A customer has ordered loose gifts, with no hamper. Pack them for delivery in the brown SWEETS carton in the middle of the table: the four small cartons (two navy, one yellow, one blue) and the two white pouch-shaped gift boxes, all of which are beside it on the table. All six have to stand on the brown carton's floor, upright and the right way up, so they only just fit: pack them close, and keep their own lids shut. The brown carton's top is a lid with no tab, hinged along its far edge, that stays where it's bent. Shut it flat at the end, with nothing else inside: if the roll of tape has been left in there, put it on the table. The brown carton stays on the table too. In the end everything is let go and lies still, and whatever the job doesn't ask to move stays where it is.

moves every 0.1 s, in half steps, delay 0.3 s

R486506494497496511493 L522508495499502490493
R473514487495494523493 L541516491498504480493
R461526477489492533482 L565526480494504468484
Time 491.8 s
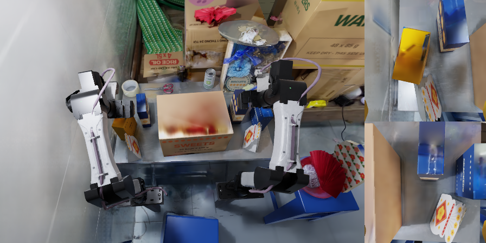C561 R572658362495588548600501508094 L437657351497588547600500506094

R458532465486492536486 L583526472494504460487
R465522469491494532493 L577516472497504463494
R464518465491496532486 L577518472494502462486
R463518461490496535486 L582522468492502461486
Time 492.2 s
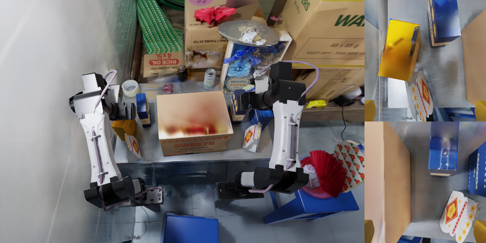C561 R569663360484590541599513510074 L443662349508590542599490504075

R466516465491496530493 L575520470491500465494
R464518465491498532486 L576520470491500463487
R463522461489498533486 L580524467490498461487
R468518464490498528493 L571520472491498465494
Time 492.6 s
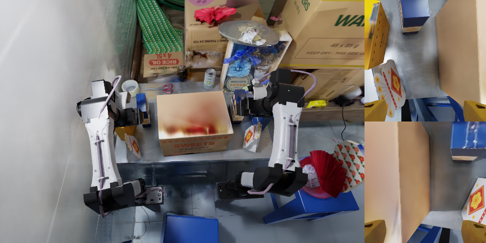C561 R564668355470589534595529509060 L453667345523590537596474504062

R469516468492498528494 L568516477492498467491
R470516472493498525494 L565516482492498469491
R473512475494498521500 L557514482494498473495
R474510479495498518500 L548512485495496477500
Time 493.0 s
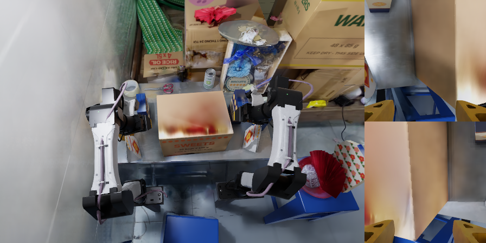C561 R560673350458587526591542505043 L463673340536588531592460506045

R477508480496500514500 L543510489497496482500
R477508480498500513500 L539510490497496484500
R480506483499502511500 L532508490498498486500
R481504491500502508500 L527504494499498490500
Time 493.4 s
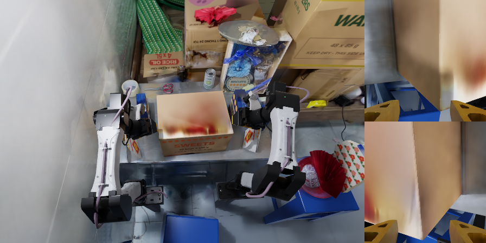C561 R557677346451585521587549503041 L470677338544586527587452509040

R482502497504500507500 L527502498501500491500
R481504500506500505500 L525502500504500492500
R478504496506498505500 L523504499502500493500
R478504496506498505500 L521502500502500493500
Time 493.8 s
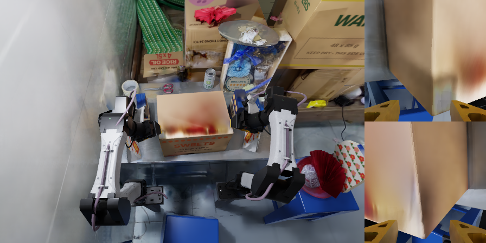C561 R556680345449584519586552500041 L473679337546585526586450510040

R482500497 L516498499
R487496498 L512496498
R489492499 L510494497
R489492499 L510492497
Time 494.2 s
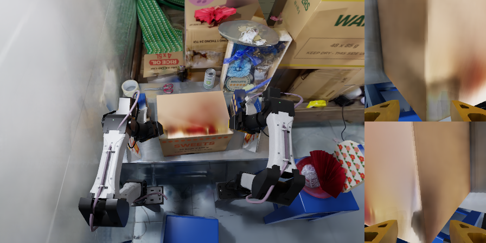C561 R554682345449584520585552501041 L475681337547584526585449510040

R489492499 L510492497
R489492499 L510492499
R491492499 L510494499
R494496500 L506496498
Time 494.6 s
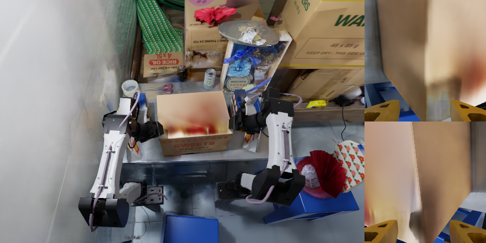C561 R554682345449584520585552501041 L475681337548584526585449510040

L504498499
hold
hold
hold
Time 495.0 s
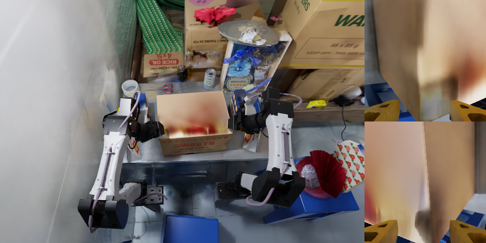C561 R553681344447582521585553502041 L476680337549583527584447509040

R496500499 L506500500
R489498499 L513498502
R491498499 L509500501
R493498498 L507500502
R493500498 L509500503
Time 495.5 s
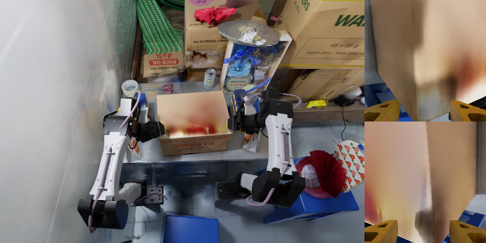C561 R552681345447582521584554503041 L477680337550582527584446509040

R493500498 L507500502
R493500498497502499500 L506500505499496504500
R489500497 L512500505
R489500497 L512500505
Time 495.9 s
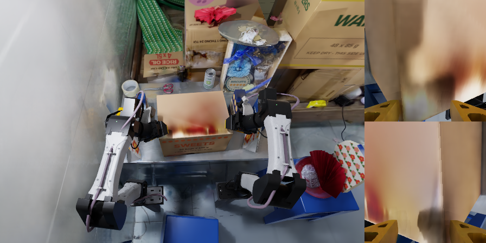C561 R550680344447582522584554503041 L480680337551582527584446508040

R489500497 L512498505
R489498497496500508500 L511498503
R489498497496498508500 L511498503
R489498497498498507500 L511498503
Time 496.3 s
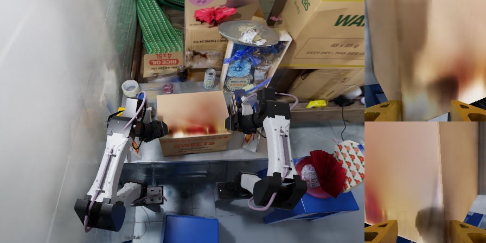C561 R550680344450583522586551502041 L480680337547584528585449510040

R489498497498498507500 L511498503
R489498497498498507500 L511498503
R489498497498498507500 L511498503
R489498497498498507500 L511498503
R489498497498498507500 L511498503
R489498497498498507500 L511498503
R491498499498498507500 L509496503
R493496498498498507500 L507494502
R493492498498498507500 L507492502501502496500
R493490498498500507500 L507488502
R494486500500500506500 L507486502
R494482500502500506500 L507482502503502495500
R494480500502500506500 L507478502
R494476500502500508500 L507474502505500496500
R494472500504502507500 L508470504505500496500
R494468502504502507500 L505466503505500496500
R494464502506502506500 L506462505507500496500
R494460502506502506500 L506462505507500496500
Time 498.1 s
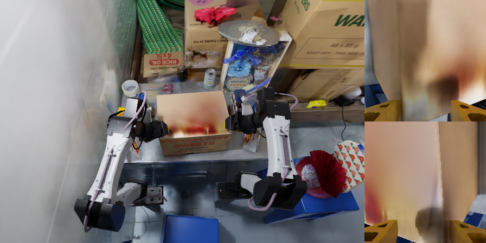C561 R550680344450583522586551502041 L480680337546584529585449511040

R495462504506502506500 L506468505507500496500
R495468504506502506500 L507474502507502496500
R495472504506502506500 L507478502505502496500
R497472503506502505500 L507478502505502496500
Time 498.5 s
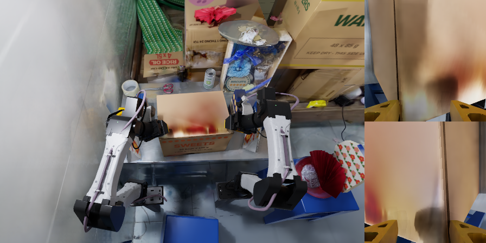C561 R550679344449583522586552502041 L480678338546583530585449511040

R495472504506502505500 L507478502505502496500
R495472504506502505500 L507478502505502496500
R497478503506500505500 L507484502
R497482503506500505500 L507488502
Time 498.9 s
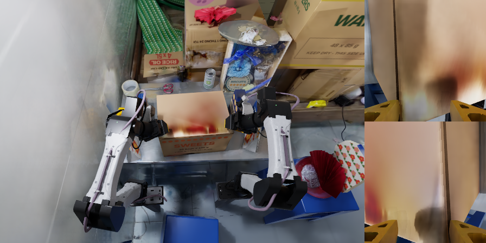C561 R550678344449583523586552501041 L480677338546583530585448511040

R497482503506500505500 L507488502
R497484503506500505500 L507490502
R497486503504500505500 L507492502
R496490501 L507494502
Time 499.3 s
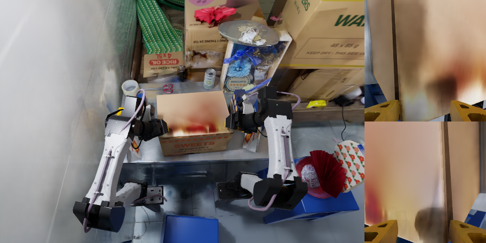C561 R550677344449583523586552501041 L480676338546583531585448511040

R497492503 L507496502
R496494501 L507498502
R496496501 L507498502
R496496501 L507500502
